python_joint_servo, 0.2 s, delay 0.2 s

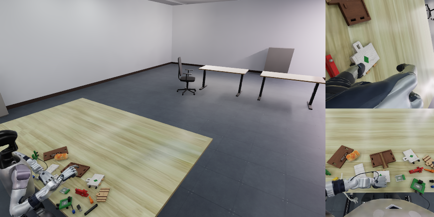R joints 27 -24 -31 -37 -43 -12 4, 244 -251 216, 73 29 -62, 68 -20 71, 46, tips -1 66 137, 1 126 134, -11 81 86, -26 81 86, -39 85 77. L joints -27 50 -73 -14 72 -18 -4, 143 22 11, -1 -1 -100, 4 -100 1, 49, tips -1 67 136, -2 131 135, 12 82 88, 27 82 88, 40 86 79. Camera -206 -1270 1109, 76 50 -41, 55 -84 0
right.servo_j([0.478, -0.422, -0.548, -0.652, -0.758, -0.211, 0.064])
right.gripper.move(0.046)
right.move_thumb(-0.001, 0.066, 0.137)
right.move_index(0.001, 0.126, 0.134)
right.move_middle(-0.011, 0.081, 0.086)
right.move_ring(-0.026, 0.081, 0.086)
right.move_little(-0.039, 0.085, 0.077)
left.servo_j([-0.477, 0.864, -1.283, -0.250, 1.255, -0.319, -0.064])
left.gripper.move(0.049)
left.move_thumb(-0.001, 0.067, 0.136)
left.move_index(-0.002, 0.131, 0.135)
left.move_middle(0.012, 0.082, 0.088)
left.move_ring(0.027, 0.082, 0.088)
left.move_little(0.040, 0.086, 0.079)

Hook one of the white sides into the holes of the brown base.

right.gripper.move(0.045)
right.move_index(0.001, 0.127, 0.134)
left.servo_j([-0.477, 0.866, -1.283, -0.249, 1.259, -0.321, -0.060])
left.gripper.move(0.039)
left.move_thumb(0.000, 0.067, 0.136)
left.move_index(-0.001, 0.129, 0.135)
